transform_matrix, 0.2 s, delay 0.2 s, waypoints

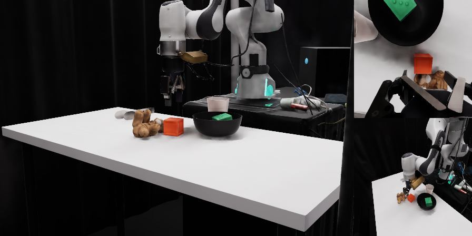R 538 20 108, 0 0 -100, 95 31 0, 83. Camera 1541 943 325, -73 -66 -19, -67 74 -1
matrix: -0.308 0.952 -0.001 0.538 0.952 0.308 -0.001 0.020 -0.001 -0.001 -1.000 0.108; gripper: 0.083

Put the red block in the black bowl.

matrix: -0.318 0.948 -0.006 0.538 0.948 0.318 -0.003 0.020 -0.001 -0.007 -1.000 0.088
